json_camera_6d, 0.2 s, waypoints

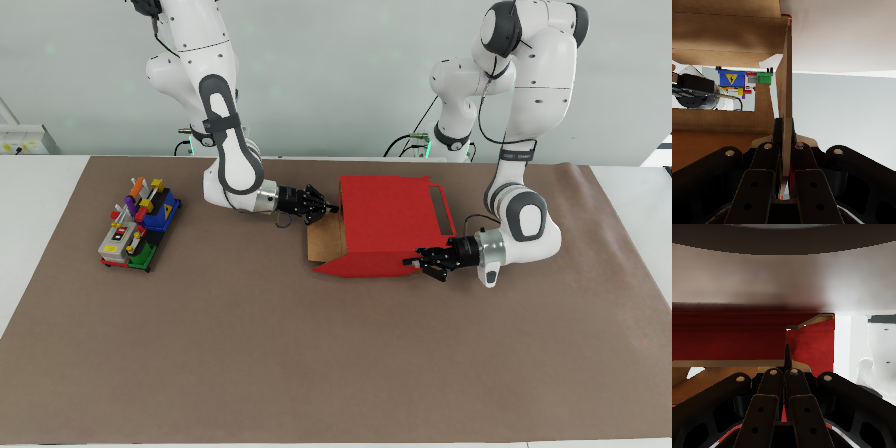R -5 -41 1093, 94 16 31, -6 -81 59, 0. L 173 88 960, -98 16 8, 8 83 -56, 4. Camera 891, 4 -60 -80
{"right": {"position": [-0.005, -0.041, 1.093], "rotation": [-0.344, 0.571, 0.746, -0.058, -0.806, 0.590], "gripper": 0.000}, "left": {"position": [0.173, 0.088, 0.960], "rotation": [0.153, 0.541, 0.827, 0.085, 0.827, -0.556], "gripper": 0.004}}

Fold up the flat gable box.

{"right": {"position": [-0.009, -0.041, 1.091], "rotation": [-0.349, 0.572, 0.742, -0.062, -0.805, 0.591], "gripper": 0.000}, "left": {"position": [0.172, 0.088, 0.964], "rotation": [0.161, 0.556, 0.815, 0.104, 0.812, -0.574], "gripper": 0.000}}
